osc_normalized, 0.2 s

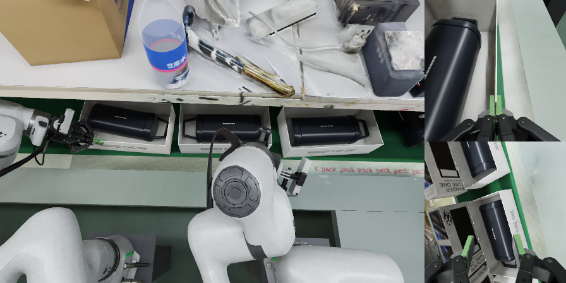R 290 -155 318, 49 -27 -83, -80 24 -55, 58. L 389 390 89, -4 -78 -63, -100 1 5, 3. Camera 62 -34 945, 37 1 -93, 3 -100 0

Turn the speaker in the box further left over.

[-0.004, -0.152, 0.055, -0.025, 0.003, 0.021, -0.38, 0.003, -0.001, 0.000, -0.004, -0.001, 0.003, 0.38]
